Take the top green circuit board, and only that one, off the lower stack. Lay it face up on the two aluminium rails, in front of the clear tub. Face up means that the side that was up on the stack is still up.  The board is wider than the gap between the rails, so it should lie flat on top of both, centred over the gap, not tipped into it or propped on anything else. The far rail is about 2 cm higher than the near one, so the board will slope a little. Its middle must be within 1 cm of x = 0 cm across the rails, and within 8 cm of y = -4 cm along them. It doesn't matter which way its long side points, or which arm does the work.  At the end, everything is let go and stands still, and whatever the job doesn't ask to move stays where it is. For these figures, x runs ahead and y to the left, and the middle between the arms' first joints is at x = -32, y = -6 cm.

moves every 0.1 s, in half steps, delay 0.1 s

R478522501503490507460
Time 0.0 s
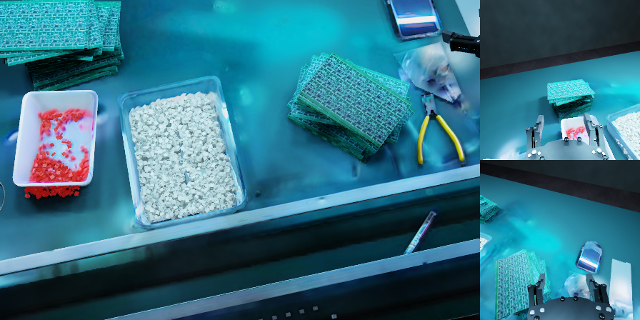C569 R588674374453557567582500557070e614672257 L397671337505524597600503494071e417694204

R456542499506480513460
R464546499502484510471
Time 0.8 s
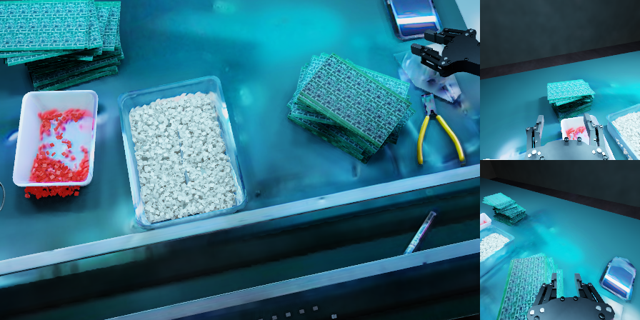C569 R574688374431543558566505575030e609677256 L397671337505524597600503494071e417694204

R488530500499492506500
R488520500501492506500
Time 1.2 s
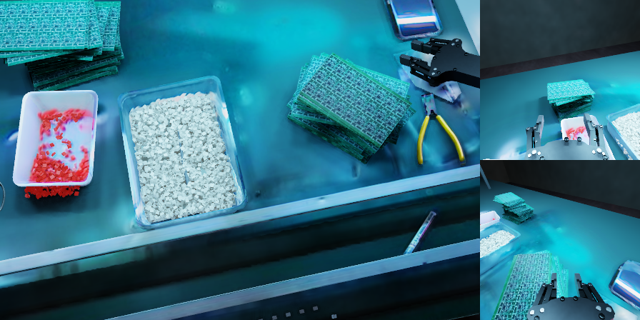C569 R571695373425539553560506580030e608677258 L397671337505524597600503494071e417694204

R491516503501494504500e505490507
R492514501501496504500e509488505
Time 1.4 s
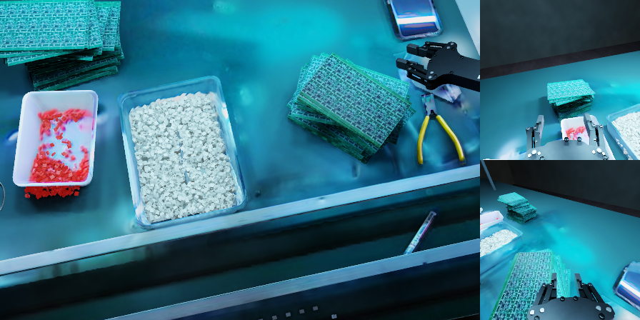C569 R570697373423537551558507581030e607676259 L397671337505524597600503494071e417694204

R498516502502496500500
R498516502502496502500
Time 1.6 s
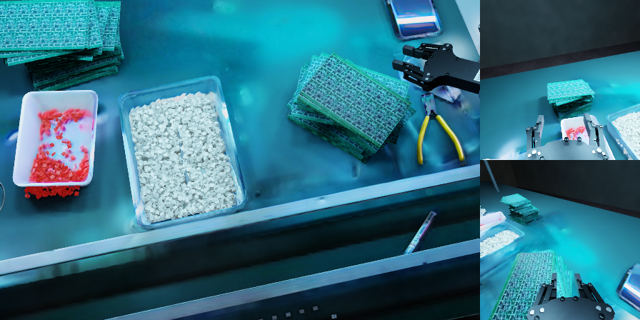C569 R569699373421536550556507582030e608675260 L397671337505524597600503494071e417694204

R494512501501496504500
R494512501
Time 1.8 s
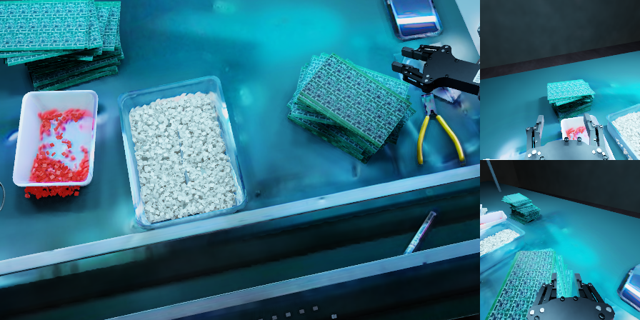C569 R569700373420535550555507583030e607675261 L397671337505524597600503494071e417694204

R496504501
Re508492503
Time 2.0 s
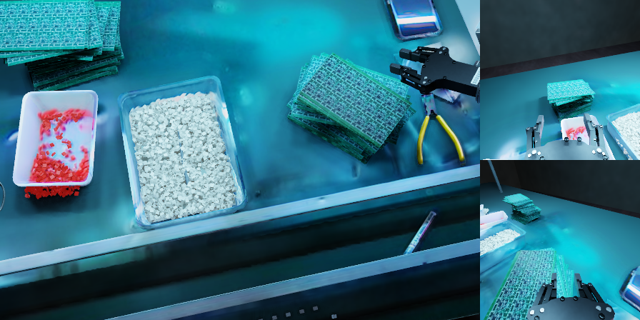C569 R569701374420534549554507584030e607675261 L397671337505524597600503494071e417694204

Re508490501
hold
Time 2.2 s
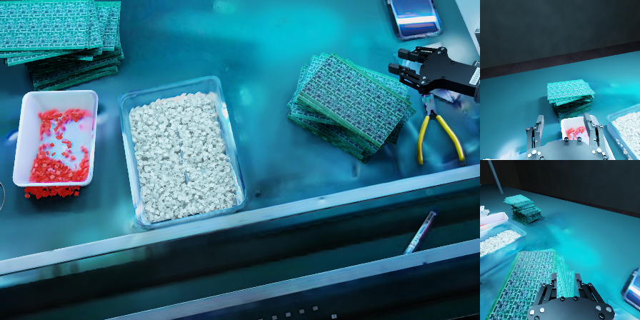C569 R568701373420534549554508584030e607675261 L397671337505524597600503494071e417694204

hold
hold
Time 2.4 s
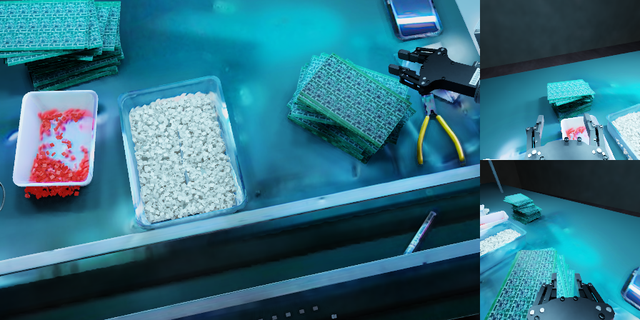C569 R568701373420534549554508584030e608674261 L397671337505524597600503494071e417694204

hold
hold
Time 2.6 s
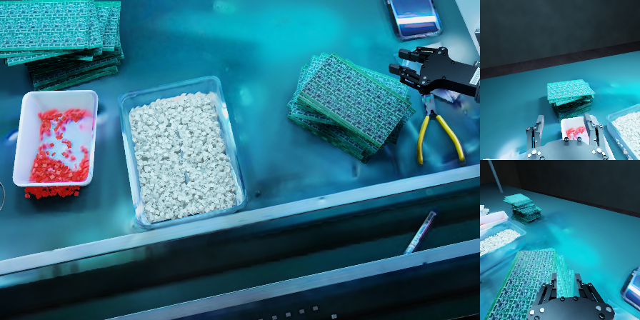C569 R568701374420534549554508584030e607674261 L397671337505524597600503494071e417694204

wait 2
R500516502
R498528502
R496534499
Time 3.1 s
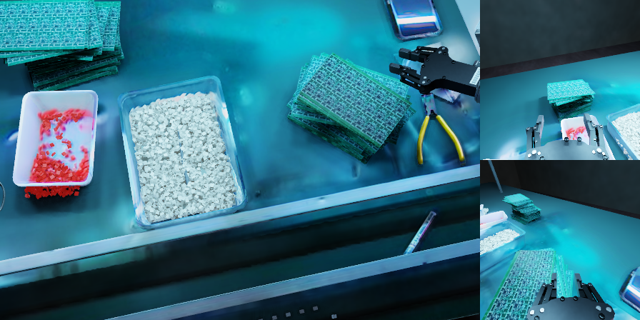C569 R569702374420534549554507584030e607674262 L397671337505524597600503494071e417694204

R496528499
R498522502
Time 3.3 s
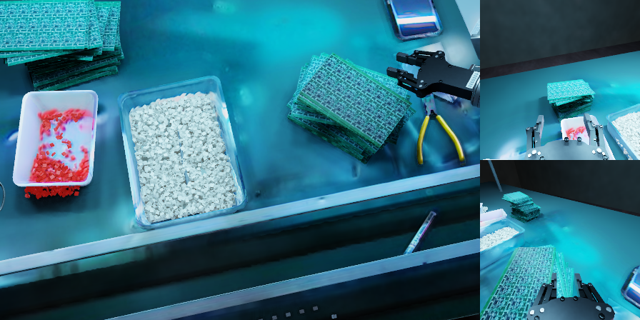C569 R568705374420534549554507584030e606675262 L397671337505524597600503494071e417694204

R496520501e501490508
R496512499e505488507
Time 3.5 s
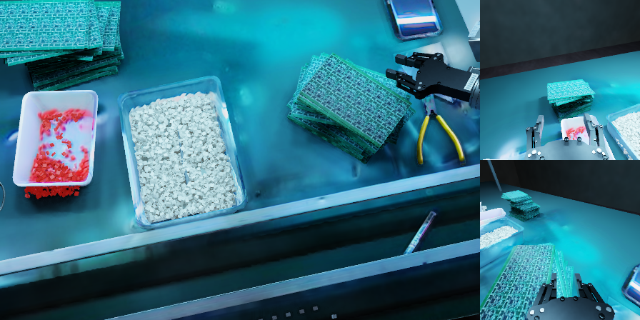C569 R568707374420533549554507584030e606674262 L397671337505524597600503494071e417694204

R502516498
R502514498
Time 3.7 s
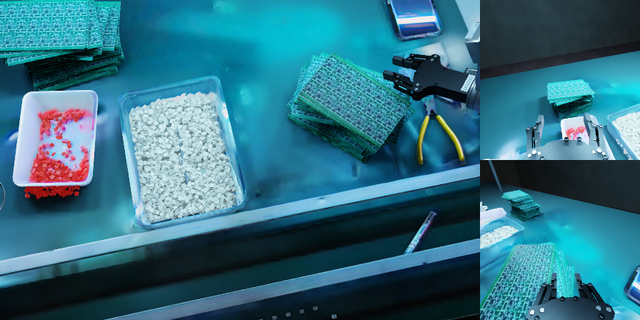C569 R568708374420534549554507584030e607674263 L397671337505524597600503494071e417694204

R498518498
R496514497
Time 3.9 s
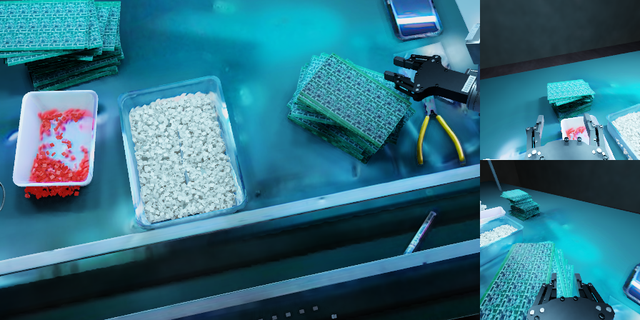C569 R568709374420534549554507584030e606674263 L397671337505524597600503494071e417694204

R498510498
R498506498
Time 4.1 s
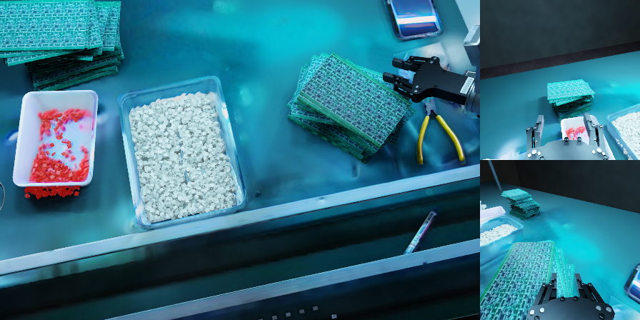C569 R568710374420534549554507584030e606674263 L397671337505524597600503494071e417694204

R498506498
R498504498
hold
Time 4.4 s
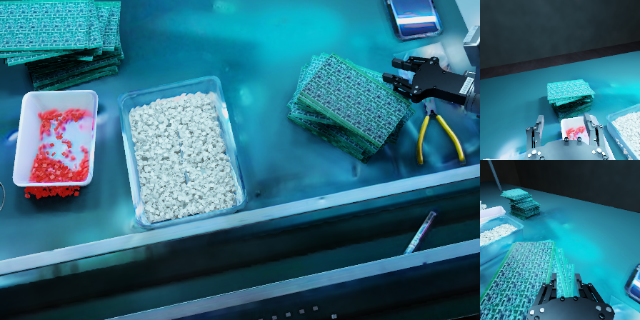C569 R568710374420534549554507584030e606674263 L397671337505524597600503494071e417694204

hold
hold
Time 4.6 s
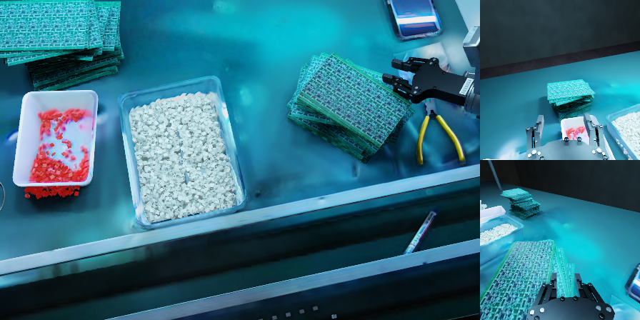C569 R568711374420534549554507584030e606674263 L397671337505524597600503494071e417694204

hold
R500500500500498500540
R500500500500498500540
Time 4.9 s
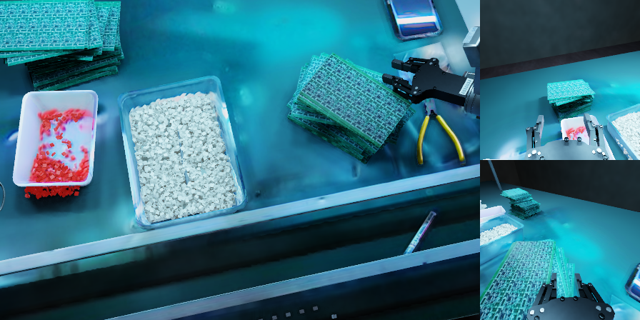C569 R568711374420534549554507584035e606674263 L397671337505524597600503494071e417694204

R500498502500500500528
R498498500500500500510
